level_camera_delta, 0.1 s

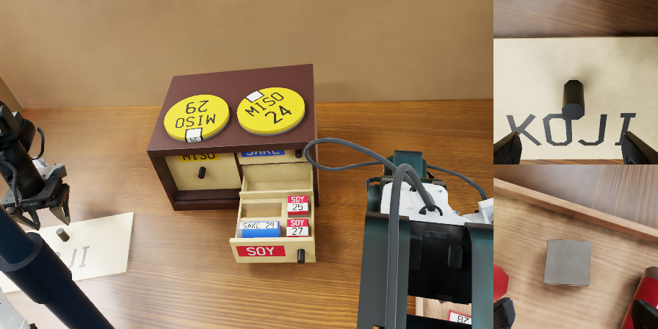R 233 618 332, 62 78 1, 5 -3 -100, 66. L -511 633 525, 1 99 -14, 100 0 9, 59. Camera 700, -12 71 70, 99 16 0

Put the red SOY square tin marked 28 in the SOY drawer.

R510503508502504502499 L500500500500500500501
